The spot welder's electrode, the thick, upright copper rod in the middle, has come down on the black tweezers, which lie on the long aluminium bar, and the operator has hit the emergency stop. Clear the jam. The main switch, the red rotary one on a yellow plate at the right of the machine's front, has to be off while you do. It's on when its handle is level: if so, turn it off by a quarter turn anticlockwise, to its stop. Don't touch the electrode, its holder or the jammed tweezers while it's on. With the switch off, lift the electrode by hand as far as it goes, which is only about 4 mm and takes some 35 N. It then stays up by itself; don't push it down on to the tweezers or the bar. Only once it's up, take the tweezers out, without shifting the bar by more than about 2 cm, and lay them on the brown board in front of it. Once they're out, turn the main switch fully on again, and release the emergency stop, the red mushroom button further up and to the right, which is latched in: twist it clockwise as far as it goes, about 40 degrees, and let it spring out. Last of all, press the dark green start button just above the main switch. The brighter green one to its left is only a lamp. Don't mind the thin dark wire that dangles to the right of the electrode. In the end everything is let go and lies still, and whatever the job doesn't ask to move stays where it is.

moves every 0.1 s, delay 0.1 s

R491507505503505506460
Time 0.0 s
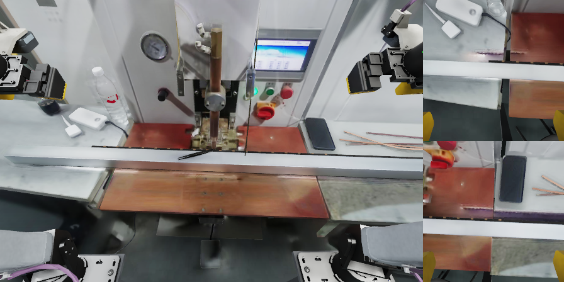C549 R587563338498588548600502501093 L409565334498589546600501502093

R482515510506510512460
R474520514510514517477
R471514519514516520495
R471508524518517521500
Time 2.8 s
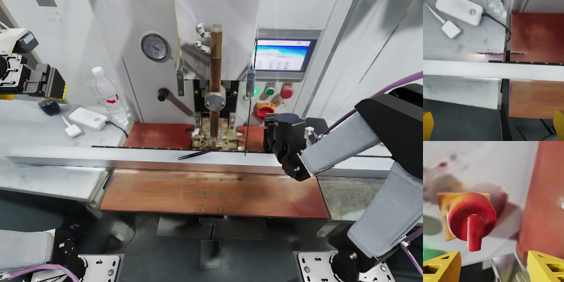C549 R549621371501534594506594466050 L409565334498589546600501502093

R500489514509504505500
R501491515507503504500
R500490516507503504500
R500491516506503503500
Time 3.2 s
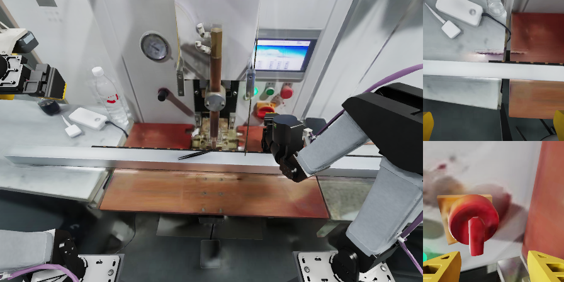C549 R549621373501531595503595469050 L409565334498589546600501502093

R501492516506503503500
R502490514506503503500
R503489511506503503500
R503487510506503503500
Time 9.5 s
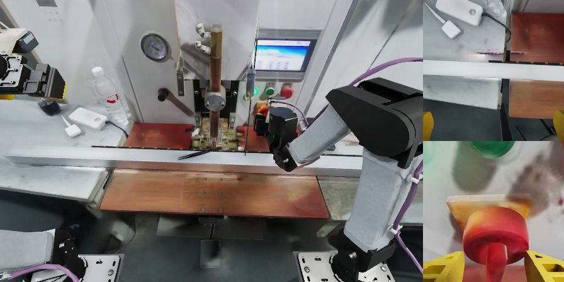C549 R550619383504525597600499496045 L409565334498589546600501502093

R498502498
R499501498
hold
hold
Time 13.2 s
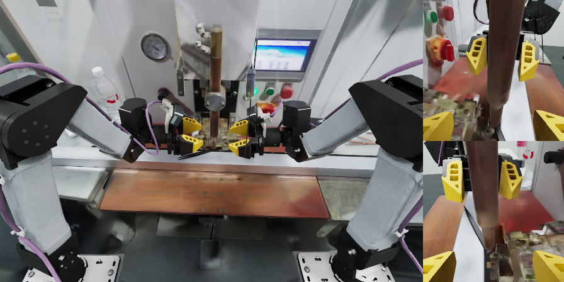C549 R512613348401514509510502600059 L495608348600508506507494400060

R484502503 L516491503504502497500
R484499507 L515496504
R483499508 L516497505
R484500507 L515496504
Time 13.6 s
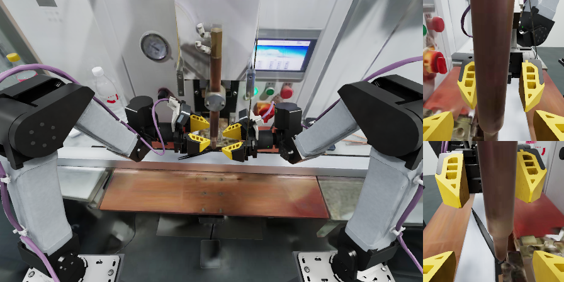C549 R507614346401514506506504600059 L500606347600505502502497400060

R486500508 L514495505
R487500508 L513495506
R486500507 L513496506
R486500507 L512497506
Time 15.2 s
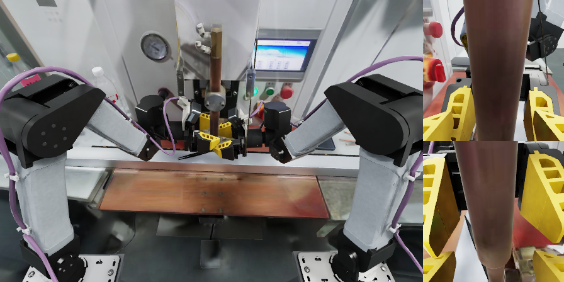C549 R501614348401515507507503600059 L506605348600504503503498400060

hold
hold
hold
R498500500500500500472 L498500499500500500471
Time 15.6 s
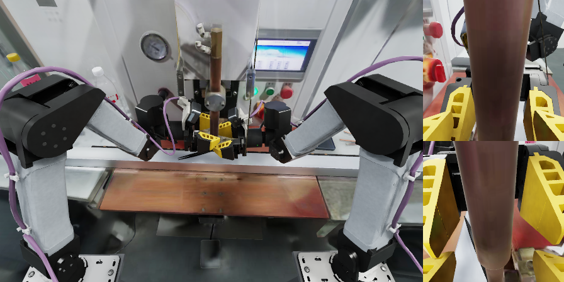C549 R501614348401515507507502600059 L506605348600504503503499400060

R495500501500500500472 L496500497500500500471
R496499501500500500460 L496500497500500500460
R498500501499500500467 L496500497499500501468
R500480501497499501476 L496480499496500499476
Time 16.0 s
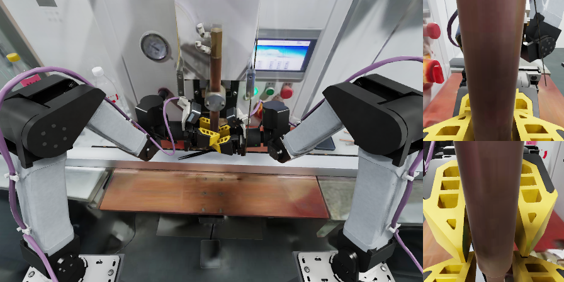C549 R500614348401514506507501600025 L506604347600504502502499400025

R500461500495497503475 L496461499494502498476
R500444500494495504475 L496444499491503497476
R500427500492494506490 L497427499488505495490
R499428500494494508490 L497428498489504494490
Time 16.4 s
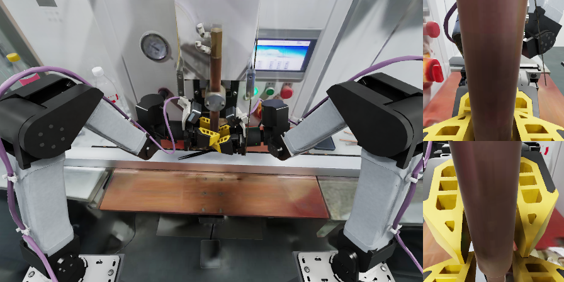C549 R500614348402518505506505600025 L506604347600506501501498400025

R499430500498494509490 L497429498490504493490
R498432500501494511490 L497431499491503492490
R498433500502494511490 L497432499492503492490
R498433500503494512490 L498432498492503492490
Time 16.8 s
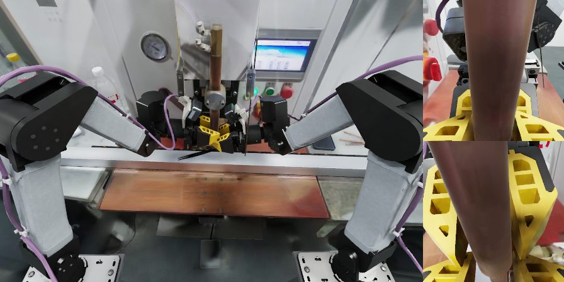C549 R500613348402521504506510599025 L506604347600507501501495400026

R498433500503495512490 L498432498492503492490
R498433500503495512490 L497433499493503492490
R498434499504495512490 L498433499495502491490
R498450500506496511490 L498449499500500492490
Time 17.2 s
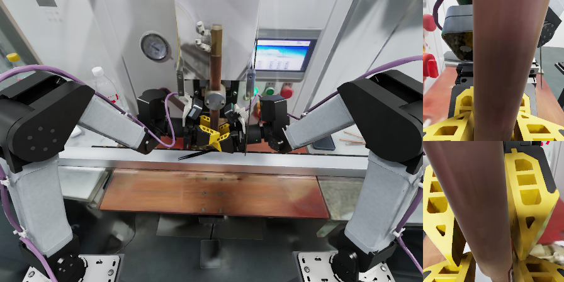C549 R500613348402521504506513599026 L506603347600509499500490400028

R498462500508497510490 L498461499502499492490
R498471500509498509490 L498471499504498493490
R498471500509498509490 L498470499504498493490
R498478500510499509490 L498478499505498493490
R498484500510499508490 L497484499506497494490
R498489500511500508490 L497488499507497494490
R498493500511500507490 L497492499508496495490
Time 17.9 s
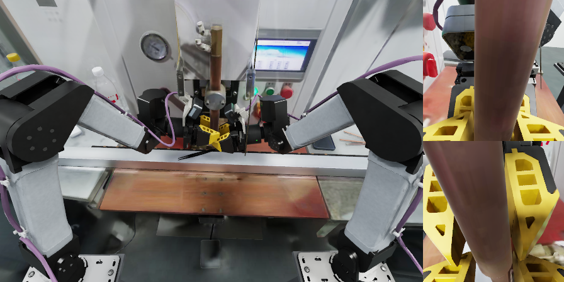C549 R500613348402521504507513599026 L506603347600509499500490401028

R498495500511500506490 L497495499508496495490
R498498500512500505490 L497498499509496495490
R499501501512501505490 L497501499509496495490
R499504501512501504490 L497504499509496496490
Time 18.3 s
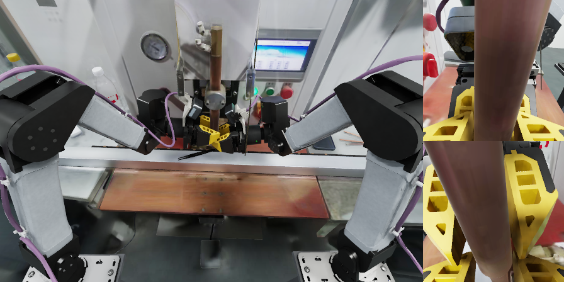C549 R500613348402519504507513599026 L506603347600508499500490401028

R499505501512502504490 L497505499509496497490
R500504502511502503490 L497503499509496497490
R500503502511502502490 L497502499508496497490
R500503502511502502490 L497502499508497497490
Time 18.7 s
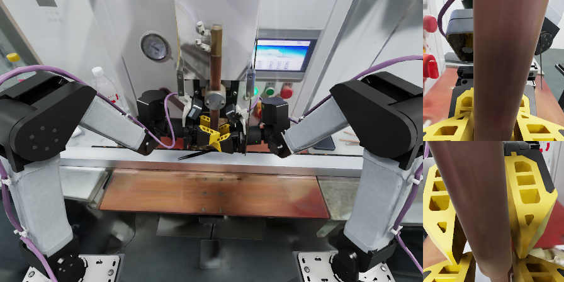C549 R500612348401517504506512599026 L506603347600508499500491400027

R500503501511502502490 L497502499508497497490
R500503502511502502490 L497502499508496497490
R500503501511502501490 L497502499508496497490
R500503501511502501490 L497502499508496497490
R500503502511502501490 L497502499508497497490
R500503502511502501490 L497502499506498498490
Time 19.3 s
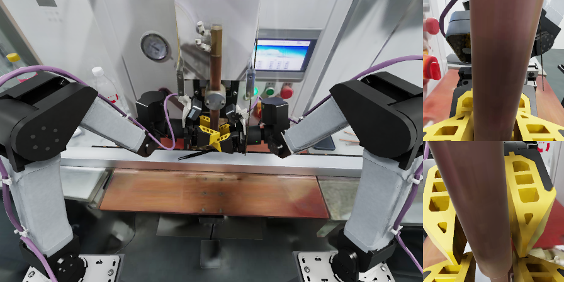C549 R500612348401517504506512599026 L506603347600506502502493400027

R500503501511502501490 L498502499505499499490
R500503502511502502490 L498503499503500499490
R500503502511502502490 L498503499
R500503501511502501490 L498503499
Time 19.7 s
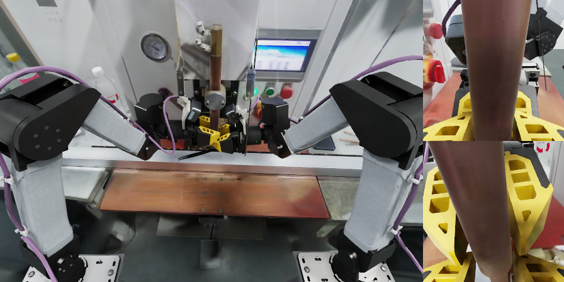C549 R500612348401516504506512599026 L506603348600504504504497400026

R500503501510502501490 L498503498
R500503501510502501490 L498503498
R500503502510502501490 L498503498
R510514501510502501533 L488513498499501501533
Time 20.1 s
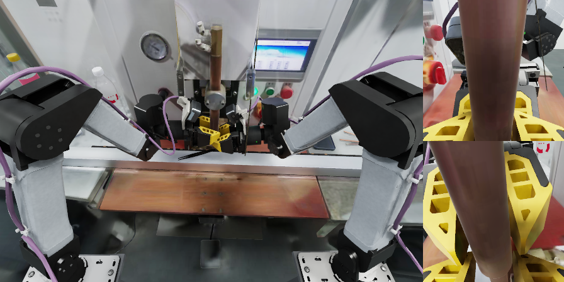C549 R500612348401516503505512599026 L506603348600504504504498400025

R520525500510502501533 L477524498499501501533
R528536497509502500526 L469534497498501502526
R535549492497510496500 L477540493492501509500
R536553485489517494500 L488540488487500514500
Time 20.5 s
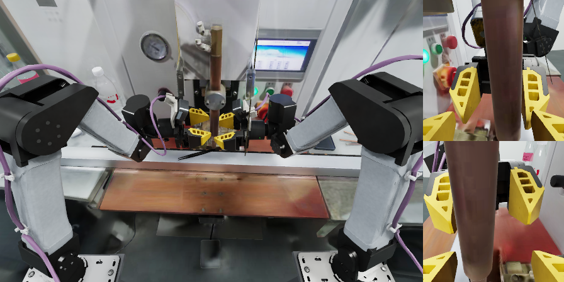C549 R504608352401508507507493600056 L498602351600499508508507401057

R534548482486523494500 L493534487486498518500
R534540489486528494500 L492530486484497520500
R536531496487532494500 L491530487484495522500
R538526500488534495500 L490538488481493523500
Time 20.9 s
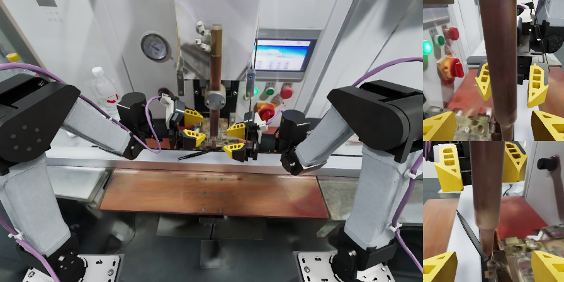C549 R511613349403508522522495598057 L495601350599507511510509401057

R539526501488534495500 L488544488479491524500
R541530501486535495500 L487544486479491525500
R542531502485535495500 L486542484480491525500
R543530502485536495500 L486539482481492525500
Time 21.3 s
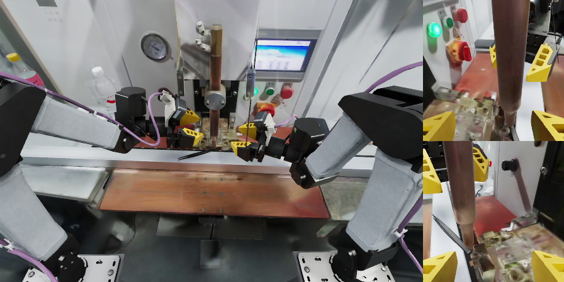C549 R519611350412507547546496589057 L493603350596521520519507402057

R543530503485536494500 L486538480481493525500
R543532502485536494500 L487537478481493525500
R543534502484535494500 L490534476482494524475
R542539500482535494500 L490531474483494524475
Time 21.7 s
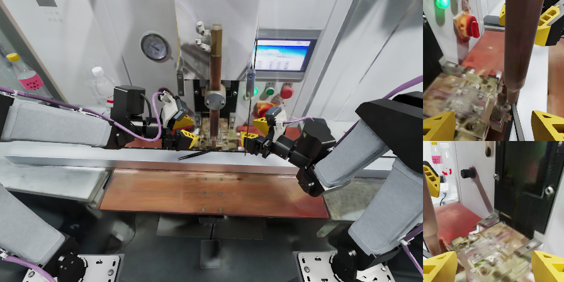C549 R528606355429504570570497571057 L489606350589536529529504404051

R542541500481535493500 L490530473484494524487
R542545500479535493500 L490529472484494524500
R543549500477535492487 L490529471484494525500
R544552501476536491487 L490529471484494525500
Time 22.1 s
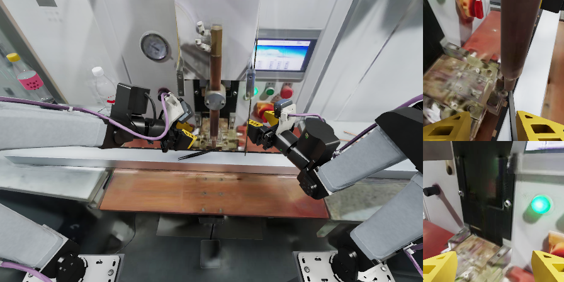C549 R534599359450499586586501550054 L488607347580549534537504407032

R542552502477534491492 L490528474485496521500
R539550503478532490500 L489527476485498517500
R536548502479528490500 L489525478486499513500
R530549496480521490500 L491522478487501511500
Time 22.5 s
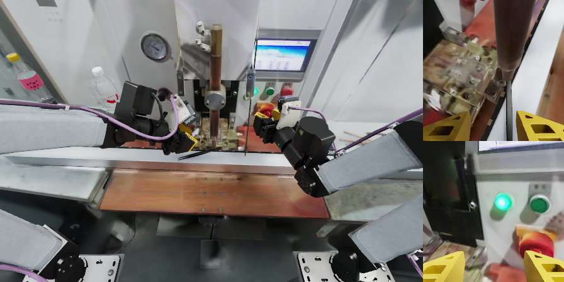C549 R541598363473504596596506527044 L488609346572558537542506409032

R527548494481518489500 L493520478488502510500
R524549493481517489500 L493519478488502510500
R522546493482516489500 L493518479488502509500
R522544493483516489500 L493517480489502508500
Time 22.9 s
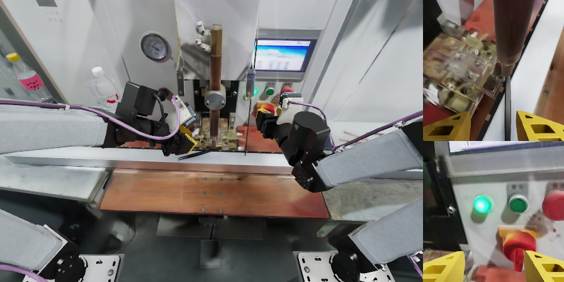C549 R544598366485507599599508514044 L487610345571561536542505409032

R523544492483516489500 L492517482490502507500
R522544492483515489500 L493516485491502506500
R519545490483512489500 L494514487493501505500
R518547488483510489500 L495510490494501503500
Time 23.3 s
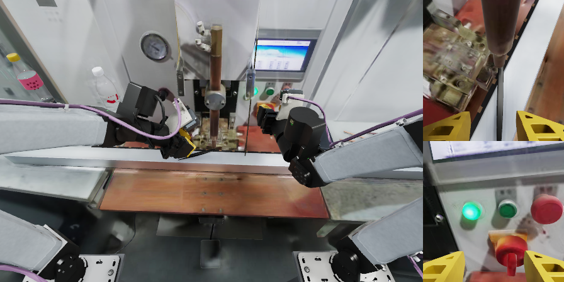C549 R546596367494508600599510505044 L486612342569565532541502409032

R516548486483508488500 L496508493496500502500
R515547486484506488500 L498505495497500501500
R514547486484506488500 L499503497
R513546486484505488500 L499502498
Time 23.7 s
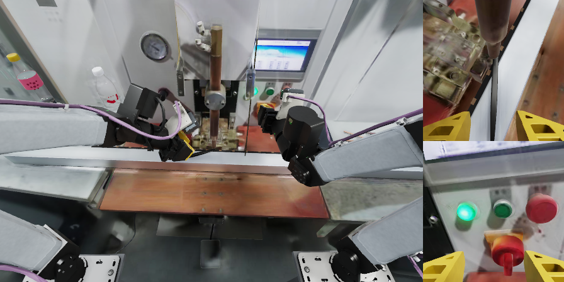C549 R547597368497509600600510502044 L486614340567568530541500409032

R512545486484505489500
R511541488486504490500
R509532491489502492500
R505521495493501494500
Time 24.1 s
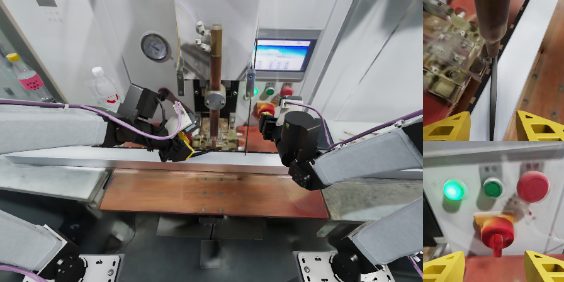C549 R549604365502517599600504497044 L485614340567568530541500409032

R502513498495500496500
R501507499498500498500
hold
hold
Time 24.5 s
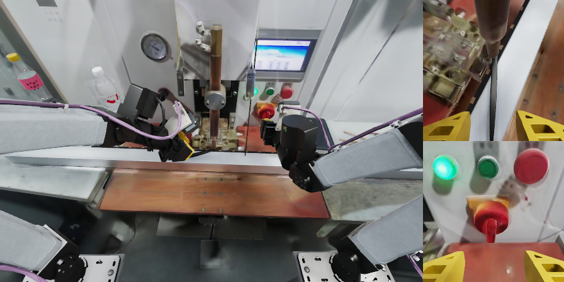C549 R550608364504522597600500496044 L485614340567568530541500409032

R499498501
R499497501
R499496501
R499496501
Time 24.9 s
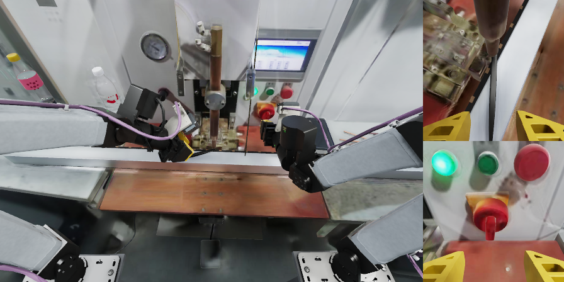C549 R551609364504523597600499497044 L485614340567568529541499409032

R499496501
R499496501
R499496501
R499496501
R499496501 L507508504500502500500
R499497501 L514518507500503500500
R499497501 L520527510500504500500
L524533511500505500500
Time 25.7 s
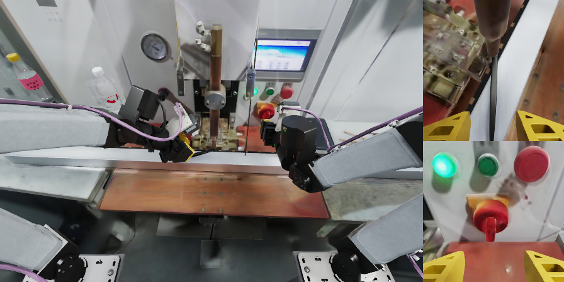C549 R550608364504522597600499497044 L486617341567569529540499408032

L519525509501504499495
L513515509503503498495
L509507508503502498500
L507510505
